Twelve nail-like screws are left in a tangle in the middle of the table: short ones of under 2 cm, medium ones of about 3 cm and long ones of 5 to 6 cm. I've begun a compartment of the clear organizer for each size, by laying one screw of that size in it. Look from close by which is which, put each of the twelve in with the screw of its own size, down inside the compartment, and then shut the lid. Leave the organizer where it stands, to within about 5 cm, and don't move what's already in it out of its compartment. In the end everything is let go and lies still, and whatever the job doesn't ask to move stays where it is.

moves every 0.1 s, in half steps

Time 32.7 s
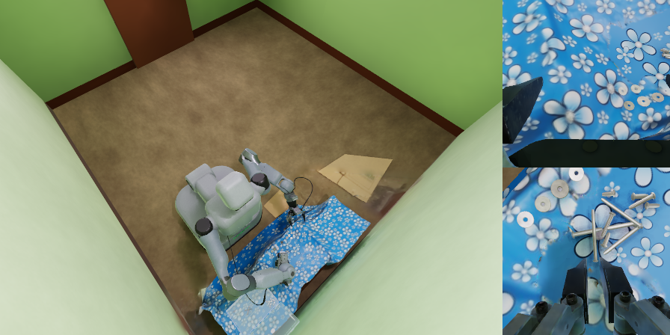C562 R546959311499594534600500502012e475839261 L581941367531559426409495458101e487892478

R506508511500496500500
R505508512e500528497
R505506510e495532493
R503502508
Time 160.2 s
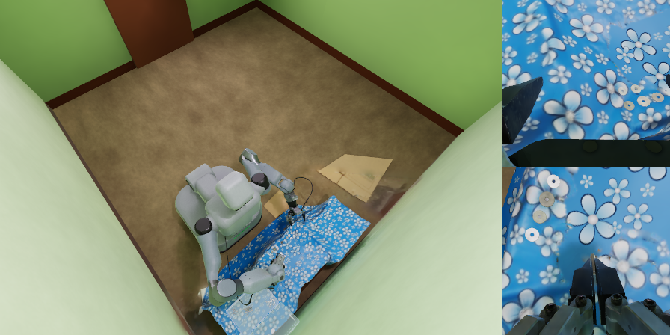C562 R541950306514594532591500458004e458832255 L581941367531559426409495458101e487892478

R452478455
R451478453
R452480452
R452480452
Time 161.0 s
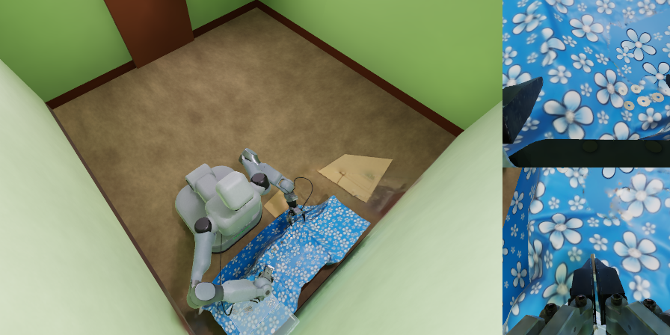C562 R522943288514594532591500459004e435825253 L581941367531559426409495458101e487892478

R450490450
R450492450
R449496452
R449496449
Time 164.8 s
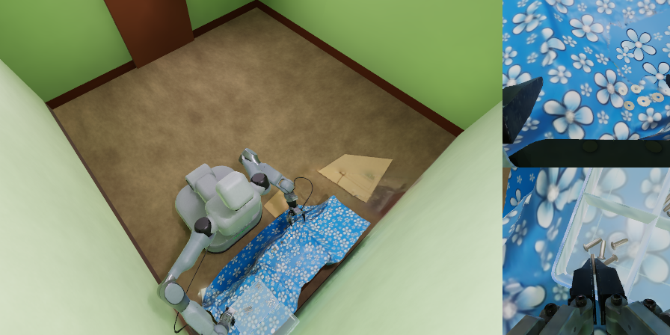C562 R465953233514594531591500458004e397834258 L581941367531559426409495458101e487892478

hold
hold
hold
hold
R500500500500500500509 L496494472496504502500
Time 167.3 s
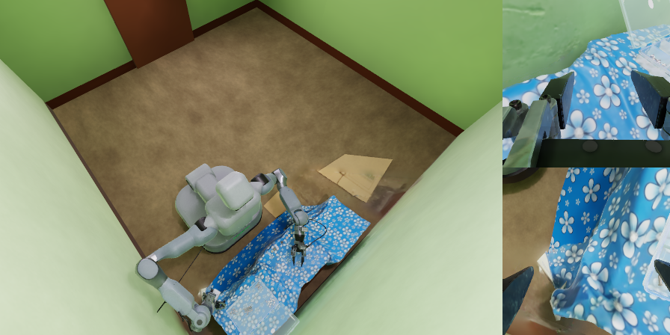C562 R445927255514594531591500459101e368824283 L571928295488525404403478506050e543918450

R503500503e523454499 L493490430490512502500
L493488430490512502500
R503500503 L493488430490512502500
L493490430489510503500
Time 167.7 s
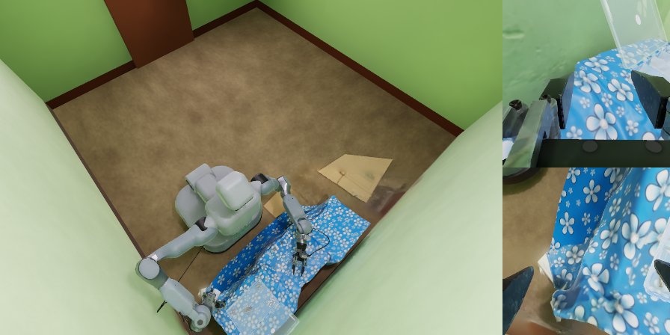C562 R445927255513594531591501459101e370819283 L569925281479518404404478516050e550922437

Re523458499 L493490430489510503500
Re525454499 L493490430490512502500
R496502502 L493490430490512502500
L492492431490510502500
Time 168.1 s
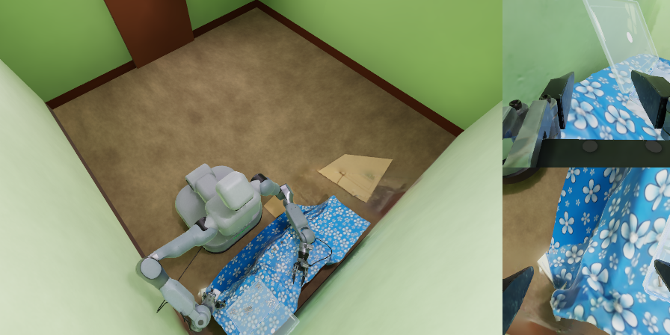C562 R445927255513594531591501459101e373815282 L566923267471509405406478526050e553925422

L490494430490510502500
Re517472499 L488494430489512503500
Re518472500 L486496431489512503500
L487500437493508502500
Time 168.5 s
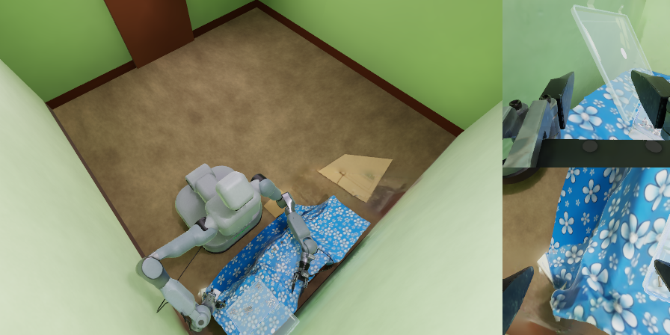C562 R445927255513594531591501459101e375812282 L563921254463501407409478536050e555925407

L487502445497506500500
L488500457497504500500
L494500476
L495502482
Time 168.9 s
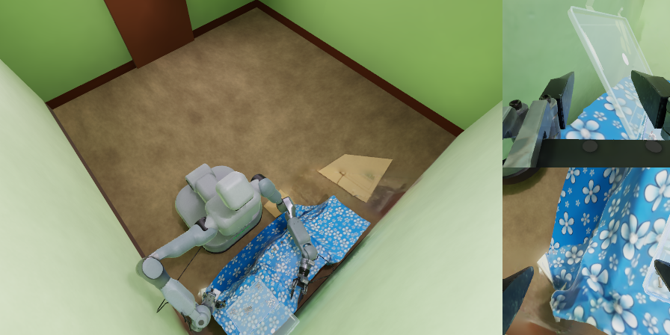C562 R445927255513594531591501459101e375812282 L561921246461499408410479538050e555925399

Re510486501 L495500479
Re510486501 L490498478
L495500482
L496500486
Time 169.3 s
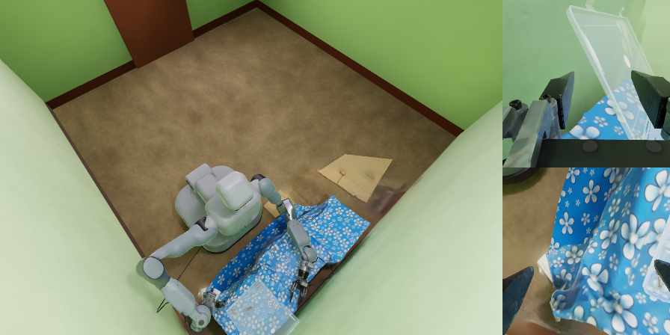C562 R445927255513594531591501459101e376810282 L559921243461499408410479538050e555925396

L496500486
L495500488
L495500488
L497500489e512492492
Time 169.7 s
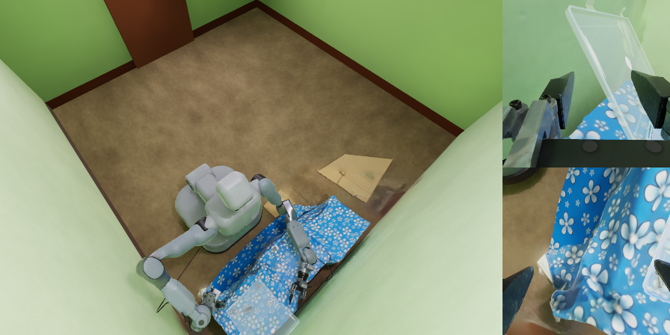C562 R445927255513594531591501459101e376810282 L558920240461499408410478538050e555925394

L498500493e514492496
hold
hold
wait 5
L492500479
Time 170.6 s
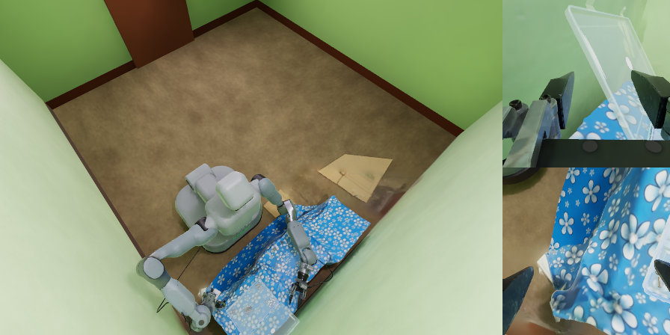C562 R445927255513594531591501459101e376810282 L558921239461499408410479538050e556924393

L484500461
L476498452
L479500452
L479500452
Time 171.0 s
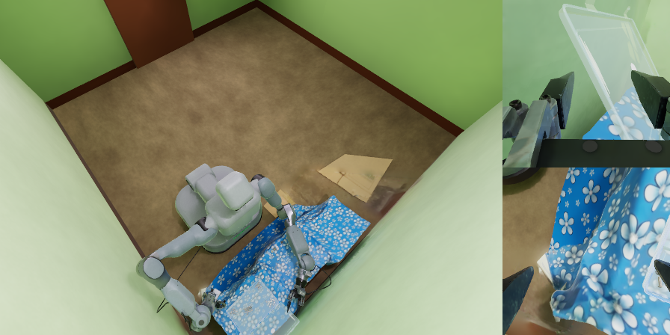C562 R445927255513594531591501459101e376810282 L554920230461499408410479538050e555923385

L479500452e509482460
L485490465500502500500e518480473
L489482482501504496495
L494472495501504493491
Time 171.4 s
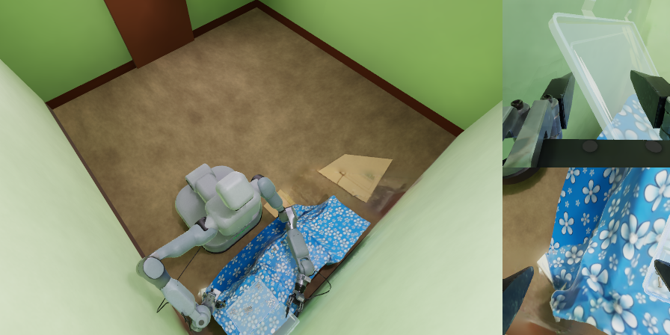C562 R445927255513594531591501459101e376810282 L552918224460500408410479539047e558919380

L493464502500504492493
L487454512496508486495
L478454518495512482500e539476511
L472450526495514479500e543472515
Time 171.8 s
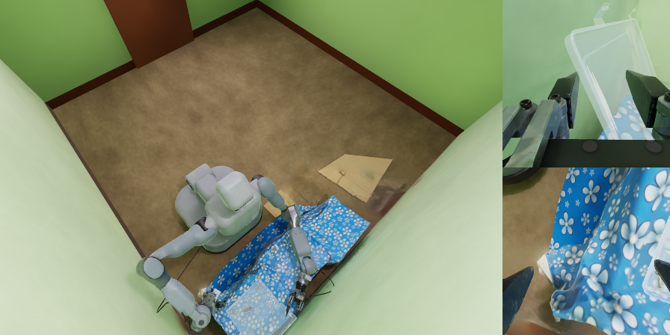C562 R445927255513594531591501459101e376810282 L550911227455503411411489544041e563916382

L464450532496516478500
L456454541496518478492
L454458545494518476492
L450472550493516475491
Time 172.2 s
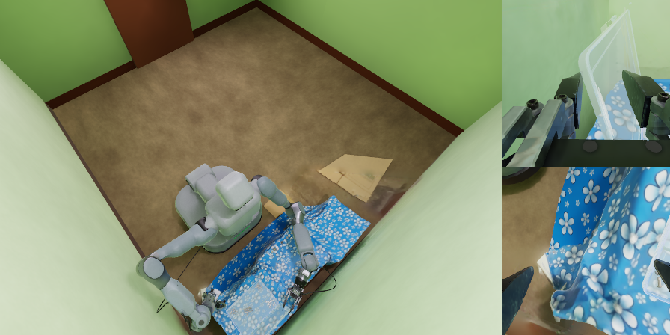C562 R445927255513594531591501459101e376810282 L543903235447509416416505554034e570912387

L446480551489514474495
L441492554486510474494
L441502557486508474500
L440508559486510474494
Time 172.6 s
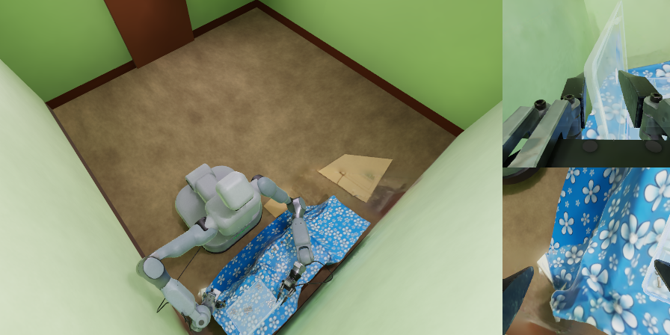C562 R445927255513594531591501459101e376810282 L533902245444512418423527557027e572912395

L442512556483508474495e491514546
L445520553483508474494e487518547
L446524554486508477500
L452528551486508477500
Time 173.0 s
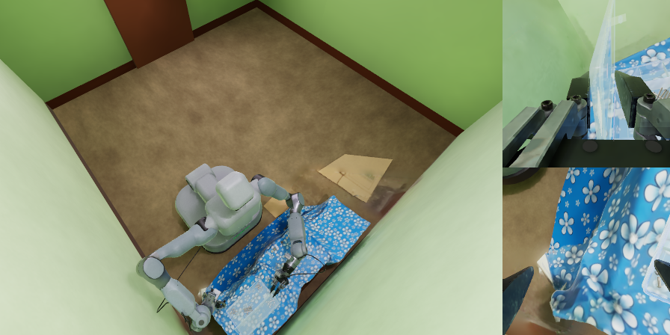C562 R445927255513594531591501459101e376810282 L524906255442514419433548556022e571914405

L448534550486508477500
L453542547486508477500
L454544545485508478500
L458550541485508478500
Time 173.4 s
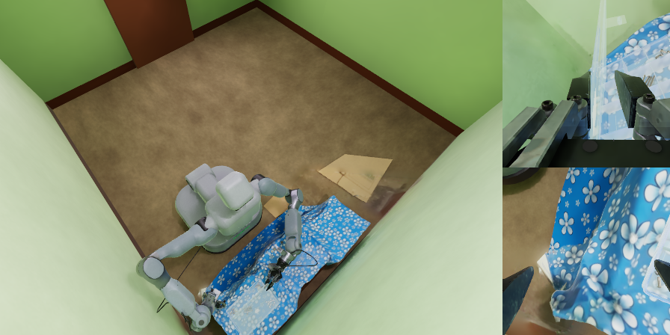C562 R445927255513594531591501459101e376810282 L516915264441515420446566552021e570914413

L460554539487508478500
L467558534487508478500
L469560531486508477500e476516527
L476562524487506478500e474518520
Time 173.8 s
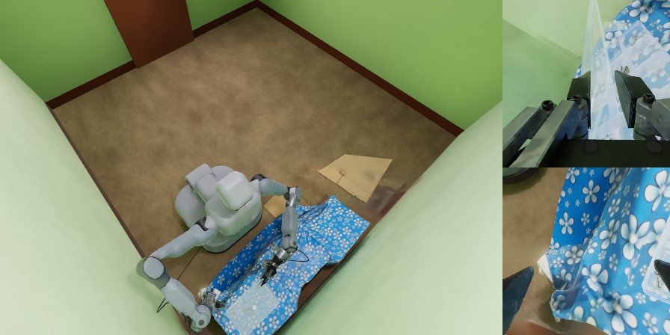C562 R445927255513594531591501459101e376810282 L510926270440517422462580547021e568916418

L481556518488506484500
L487552512489506485500
L489552509492504485500
L491544508492502488500
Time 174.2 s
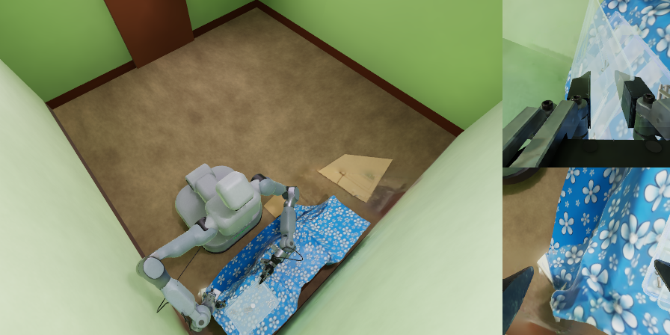C562 R445927255513594531591501459101e376810282 L508936272439518423474588540021e565917420

L492542506492504491500
L496540507498502496506
L503538508501500499506
L511522521
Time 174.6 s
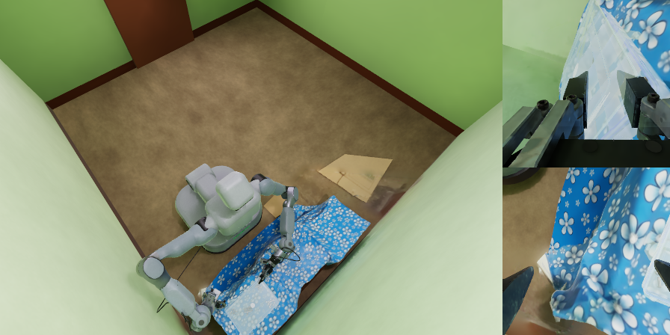C562 R445927255513594531591501459101e376810282 L508943274438518423478590539026e564918421

L522510530
L526502534
L522496533
L525486535499500501517e525468533
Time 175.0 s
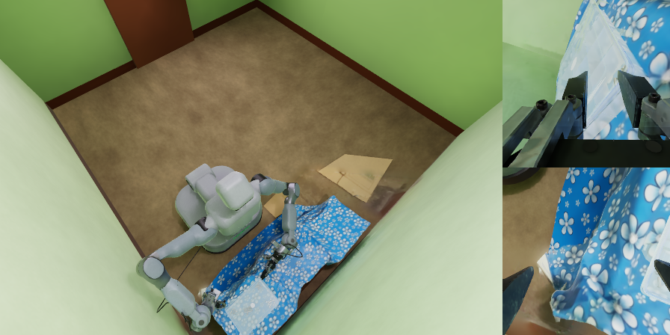C562 R445927255513594531591501459101e376810282 L514943281439518423477589539029e566914427

L528476538499500501517e529460537
L529466542501500499540
L526456542500500500532
L529452542499500499540
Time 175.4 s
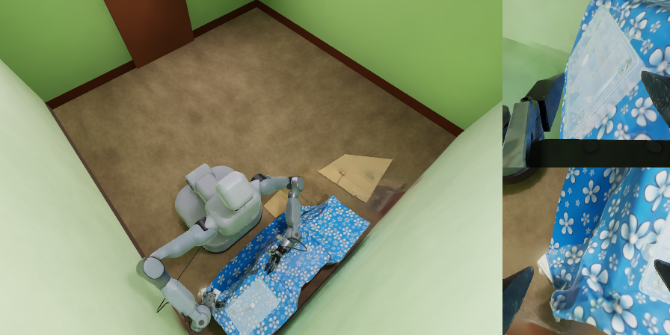C562 R445927255513594531591501459101e376810282 L521937289439518423477589539072e572906435

L528454544500502500535
L514470526500502500524
L502492507499500499510
L496498502
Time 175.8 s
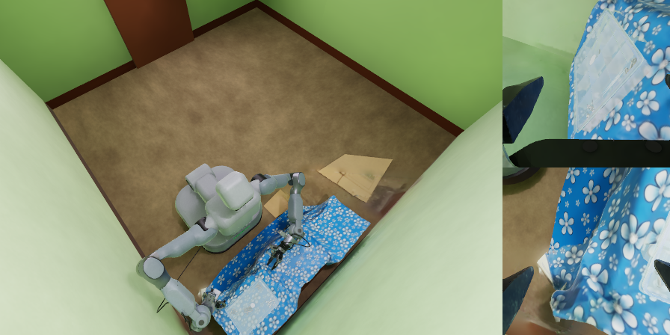C562 R445927255513594531591501459101e376810282 L524932293439518423477589539101e574900440

L496500502
hold
hold
hold
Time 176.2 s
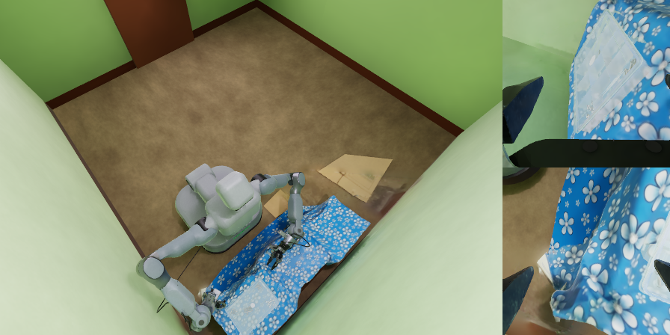C562 R445927255513594531591501459101e376810282 L524932294439518423477589539101e574901440

hold
hold
hold
hold
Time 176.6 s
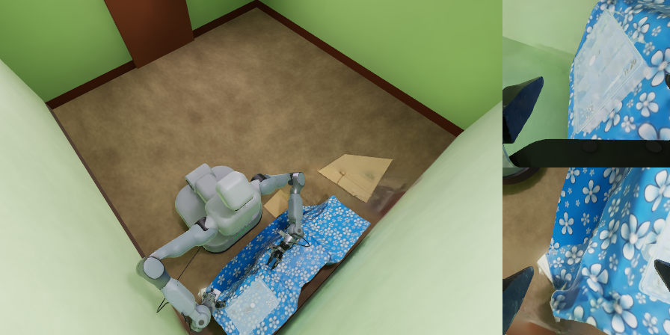C562 R445927255513594531591501459101e376810282 L523932294439518423477589539101e574901440

hold
hold
hold
hold
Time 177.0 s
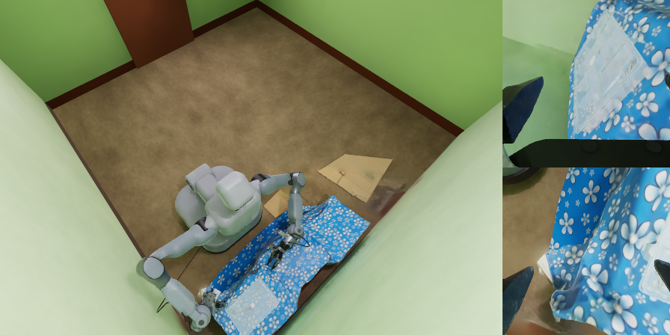C562 R445927255513594531591501459101e376810282 L523932294439518423477589539101e574901440

hold
hold
hold
hold
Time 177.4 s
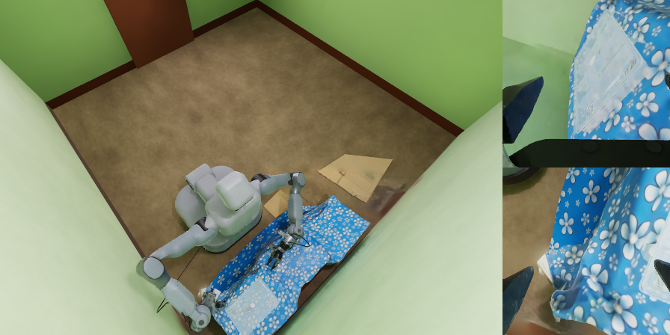C562 R445927255513594531591501459101e376810282 L523932294439518423477589539101e574901440

done
